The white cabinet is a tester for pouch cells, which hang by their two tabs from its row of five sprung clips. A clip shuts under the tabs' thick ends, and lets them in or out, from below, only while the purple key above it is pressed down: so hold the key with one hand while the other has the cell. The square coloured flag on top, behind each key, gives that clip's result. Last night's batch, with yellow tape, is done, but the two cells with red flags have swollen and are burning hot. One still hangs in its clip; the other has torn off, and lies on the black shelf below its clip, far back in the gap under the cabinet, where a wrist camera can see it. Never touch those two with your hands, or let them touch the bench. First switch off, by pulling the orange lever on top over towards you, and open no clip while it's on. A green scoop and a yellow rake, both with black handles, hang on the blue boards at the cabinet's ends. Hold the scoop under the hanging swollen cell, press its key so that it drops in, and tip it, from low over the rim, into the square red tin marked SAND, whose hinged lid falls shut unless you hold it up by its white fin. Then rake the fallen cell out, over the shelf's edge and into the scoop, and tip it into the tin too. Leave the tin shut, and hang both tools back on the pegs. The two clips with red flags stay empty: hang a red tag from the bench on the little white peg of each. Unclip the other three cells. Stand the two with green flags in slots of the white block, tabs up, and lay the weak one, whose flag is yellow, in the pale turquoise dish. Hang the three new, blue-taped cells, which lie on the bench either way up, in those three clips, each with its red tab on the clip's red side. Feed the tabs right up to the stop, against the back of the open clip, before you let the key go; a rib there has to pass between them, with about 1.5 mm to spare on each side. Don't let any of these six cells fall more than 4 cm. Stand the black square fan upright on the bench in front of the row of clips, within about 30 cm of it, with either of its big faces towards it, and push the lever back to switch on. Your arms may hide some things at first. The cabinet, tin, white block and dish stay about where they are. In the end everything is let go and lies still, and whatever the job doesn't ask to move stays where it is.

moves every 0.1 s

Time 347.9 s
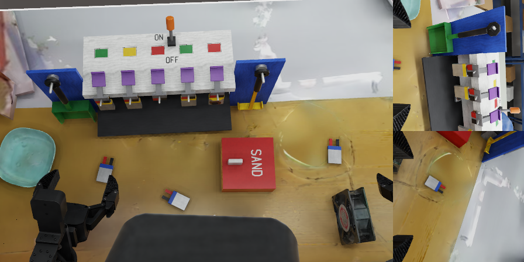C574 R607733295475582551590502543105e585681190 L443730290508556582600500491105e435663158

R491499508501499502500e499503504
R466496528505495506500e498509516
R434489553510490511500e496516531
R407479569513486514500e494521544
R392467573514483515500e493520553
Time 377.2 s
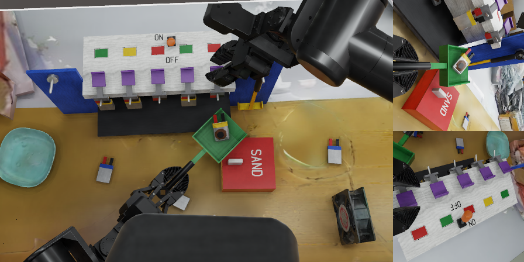C574 R509708337452587513528501596029e600646282 L493746291557545569571515431014e402676196

R500497503 L500496497
R500497502 L500496497
R499498501 L500496498
R499498501 L500496498
R499498501 L499497499
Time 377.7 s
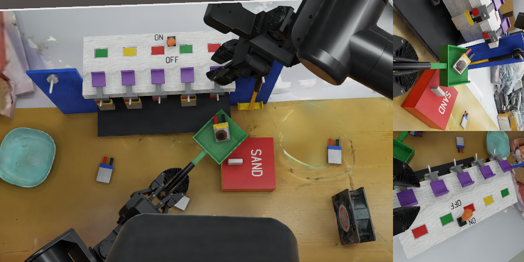C574 R509708338452587514528500596029e600645283 L493745290557545569571515431014e401675195

R499498501 L499498499
R499498501
R499498501
R499498501
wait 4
L500503493499503499490e493497504
L495510477496508498490e477486514
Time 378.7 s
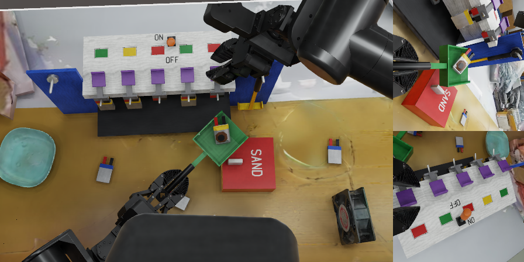C574 R509708338452587514528500596029e600645283 L493745288559545567569513429014e398672197

L481520461492513497490e462473524
L461524457489513498490e456463529
L448521465489508501490e461461527
L457513479493504502490e475471518
L480506491497502501490e490487507
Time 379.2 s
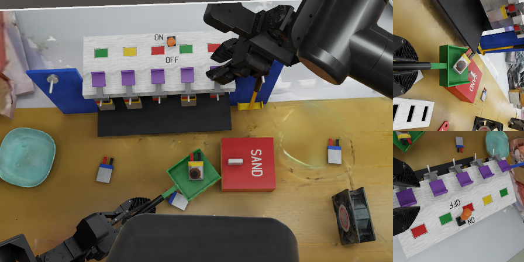C574 R509708338452587514528500596029e601645283 L475753273568553551559501419014e383658208

L496502497
hold
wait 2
R497499487502496498500e502496500
R493499458505485495500e508488500
R493502430506477493500e513481498
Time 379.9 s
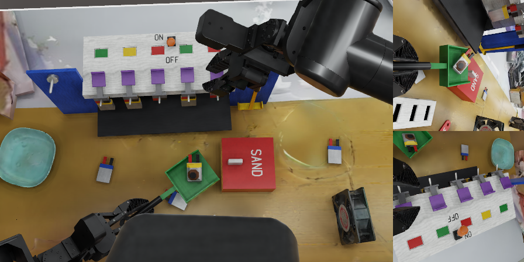C574 R506707328454588512516495599029e602642283 L474753273568553550559501419014e382658208

R498504436504480494500e512483498
R502503467502490497500e507491498
R502502493
R502501500
hold
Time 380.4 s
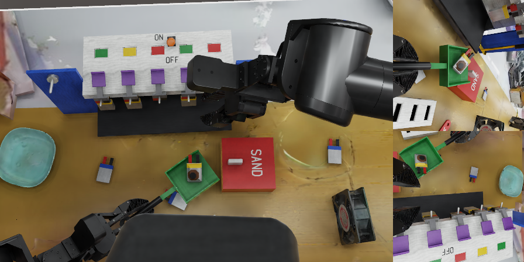C574 R505708315456589508502492600029e604640282 L474753273568553550559501419014e382658208

hold
R505515498499500497500e499504499
R517549490497501491500e495514498
R533587476495500485500e492526495
R546607461493498480500e491533492
R546598454494497481500e491531491
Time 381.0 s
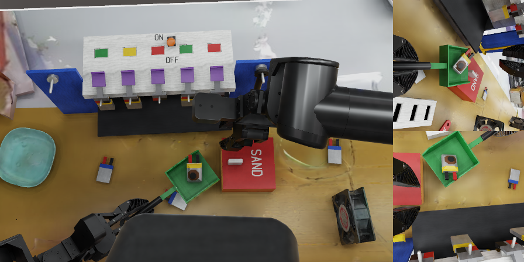C574 R518740307475597503500497600029e602647281 L474753273568553550559501419014e382658208

R534566462495497487500e493522493
R517529481497498494500e498510496
R504507496
hold
hold
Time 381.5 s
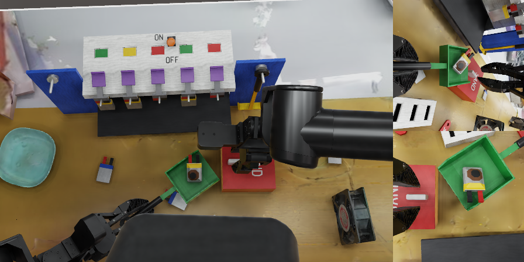C574 R524751300483598499498500600029e600652279 L474753273568553550559501419014e382658208

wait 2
R500506500
R499511500
R499513499
R500512498
R500511499
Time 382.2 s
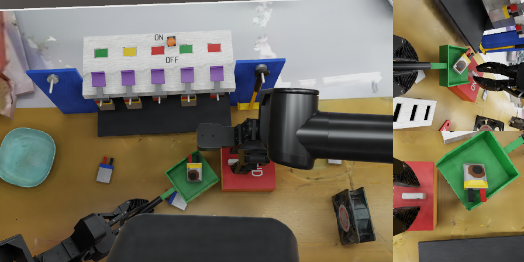C574 R523756300483598499498500600029e599654279 L474753273568553550559501419014e382658208

R500510499
R500510499
R500510499
R500506498
R500502498
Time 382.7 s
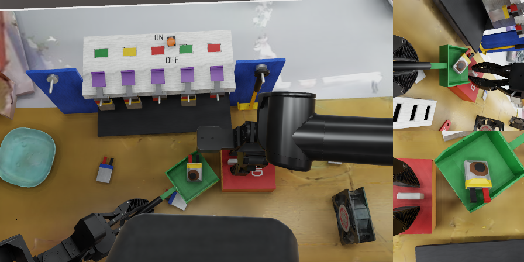C574 R523760300483599499498500600029e598656279 L474753273569553550559501419014e382658208

R500501499500500500471
R500501499500500500471
R500500499500500500479
R500500500500500500491
R500500500500500500491
R500500500500500500491
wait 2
R501495500500500507491
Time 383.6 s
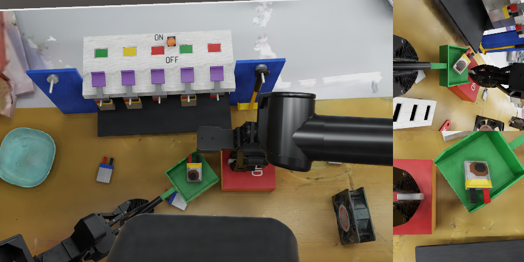C574 R523759300481598499498500600010e599655278 L474753273569553550559501419014e382658208

R502490500500500513491
R504487499499500515491
R505487499499500515491
R506487499499500515491
R507488499499500515491
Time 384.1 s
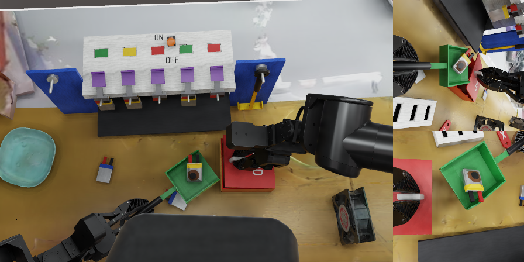C574 R524753300456590499498500600010e614649267 L474753273569553550559501419014e382658208

R507488500499500515491
R508488501499501515491
R509489501499501515491
R509489501499500515491
R510489502499500515491
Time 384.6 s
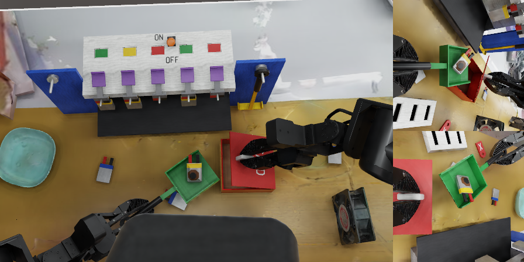C574 R528747300433574498497500600010e622646258 L474753273569553550559501419014e382658208

R510490502499501515491
R511491502499501515491
R511491502499501515491
R512491502499500515491
R512492502499500515491
